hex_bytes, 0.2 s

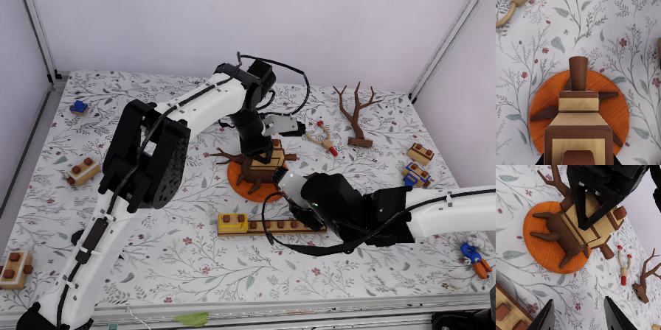R 209 595 433, -23 59 78, 49 -62 61, 49. L 137 617 542, 48 88 5, 10 0 -99, 31. Camera 699, 12 77 63, 99 -15 0

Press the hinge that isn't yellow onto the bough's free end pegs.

8008008008008008007A583A81F7F38377F888BCEF
